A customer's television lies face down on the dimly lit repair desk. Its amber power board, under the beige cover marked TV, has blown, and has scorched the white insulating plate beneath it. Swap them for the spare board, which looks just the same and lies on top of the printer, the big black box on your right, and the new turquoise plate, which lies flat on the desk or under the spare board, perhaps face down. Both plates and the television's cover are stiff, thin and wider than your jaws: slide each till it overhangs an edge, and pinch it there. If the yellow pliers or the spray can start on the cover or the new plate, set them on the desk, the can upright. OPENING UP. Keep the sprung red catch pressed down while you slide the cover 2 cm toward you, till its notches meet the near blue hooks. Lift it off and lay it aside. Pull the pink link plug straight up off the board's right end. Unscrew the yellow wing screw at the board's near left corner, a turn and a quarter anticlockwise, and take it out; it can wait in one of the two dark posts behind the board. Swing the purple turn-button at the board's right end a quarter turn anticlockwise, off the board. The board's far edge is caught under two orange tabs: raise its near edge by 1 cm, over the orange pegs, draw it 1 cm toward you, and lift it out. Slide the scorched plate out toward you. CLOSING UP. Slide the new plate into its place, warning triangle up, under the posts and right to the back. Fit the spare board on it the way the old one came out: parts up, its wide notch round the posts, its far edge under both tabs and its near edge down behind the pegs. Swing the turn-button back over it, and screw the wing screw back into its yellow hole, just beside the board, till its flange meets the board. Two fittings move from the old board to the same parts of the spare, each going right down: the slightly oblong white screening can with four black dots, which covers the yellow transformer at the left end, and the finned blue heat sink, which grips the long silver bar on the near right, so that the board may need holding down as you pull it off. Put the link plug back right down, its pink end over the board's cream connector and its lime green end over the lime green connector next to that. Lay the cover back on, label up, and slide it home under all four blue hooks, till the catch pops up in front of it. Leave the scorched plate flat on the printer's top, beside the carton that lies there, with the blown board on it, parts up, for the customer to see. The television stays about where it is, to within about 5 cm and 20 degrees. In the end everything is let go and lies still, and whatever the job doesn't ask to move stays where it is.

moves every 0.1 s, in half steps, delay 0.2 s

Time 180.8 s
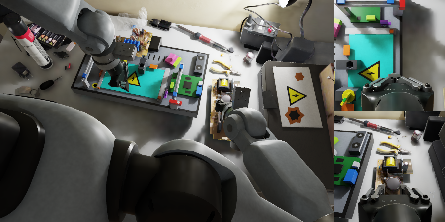C567 R552699352507578562599501488034e578614224 L461693355516599498478501402000e392547356

R484372510503490497490 L404438480e429424444
R459410507502480500490 L387470487e432442449
R439434513506470499490 L377490498
R412470511502458500490e526446535 L369502497
R401486513502452500490e538428563 L373500498
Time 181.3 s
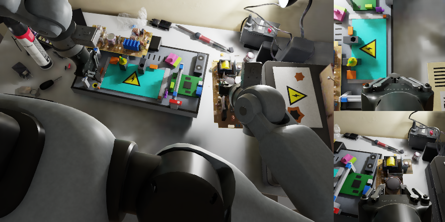C567 R542677354496577564600500506034e583600227 L434682356516599498478501403000e373533344

R396498510500448500490 L373502500
R398500510500450500490 L375502500
R400498511502450498490 L425500495
R397500508500448498490 L478500490e475506487
R397502508500448498490 L504500491e487508499
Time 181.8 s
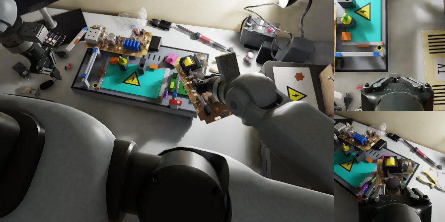C567 R518676356471577558590500544034e588586244 L408682358515599497479501402000e358531335

R398502510500450498490 L504500489
R398500510500450500490 L502500489
R396498512502448500490 L502500489
R399500513502448498490 L501500494
R397500514502448500490
